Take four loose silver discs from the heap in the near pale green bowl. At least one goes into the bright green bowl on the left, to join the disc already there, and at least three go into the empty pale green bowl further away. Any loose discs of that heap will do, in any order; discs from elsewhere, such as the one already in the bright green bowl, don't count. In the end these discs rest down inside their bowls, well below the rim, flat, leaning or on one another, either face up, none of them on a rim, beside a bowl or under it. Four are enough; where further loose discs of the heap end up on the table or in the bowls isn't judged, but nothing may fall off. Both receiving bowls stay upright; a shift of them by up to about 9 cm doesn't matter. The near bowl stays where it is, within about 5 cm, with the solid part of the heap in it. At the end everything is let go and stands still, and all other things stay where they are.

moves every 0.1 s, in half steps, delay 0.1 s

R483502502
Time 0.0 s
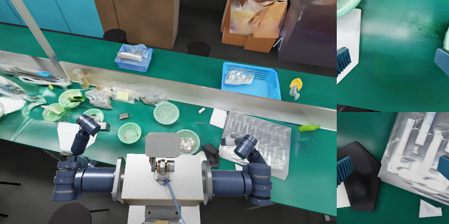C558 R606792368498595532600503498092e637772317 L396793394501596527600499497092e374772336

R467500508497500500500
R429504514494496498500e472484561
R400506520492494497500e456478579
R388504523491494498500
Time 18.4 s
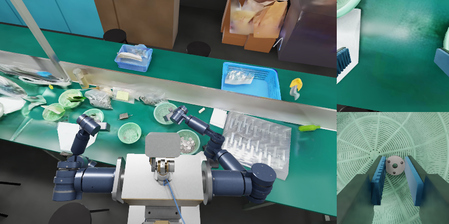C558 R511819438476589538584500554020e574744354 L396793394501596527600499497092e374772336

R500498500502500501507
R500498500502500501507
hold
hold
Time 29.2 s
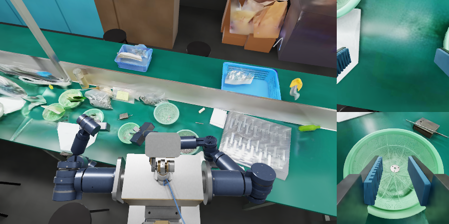C558 R445795393437565542556500583027e564743349 L396793394501596527600499497092e374772336

hold
hold
hold
hold
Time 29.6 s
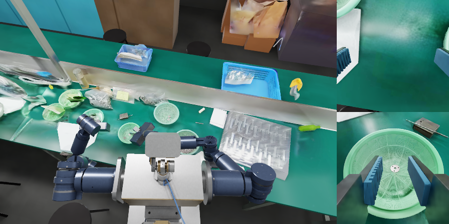C558 R445796393437565542556500583027e564743349 L396793394501596527600499497092e374772336

hold
hold
hold
hold
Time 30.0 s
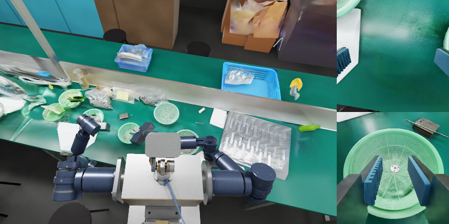C558 R445796393437565542556500583027e564743349 L396793394501596527600499497092e374772336

hold
hold
hold
hold
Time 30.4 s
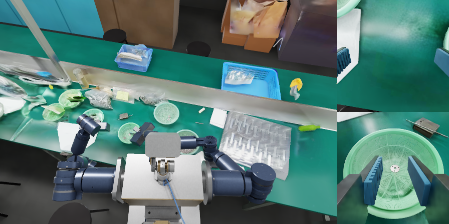C558 R445796393437565542556500583027e564743349 L396793394501596527600499497092e374772336

done
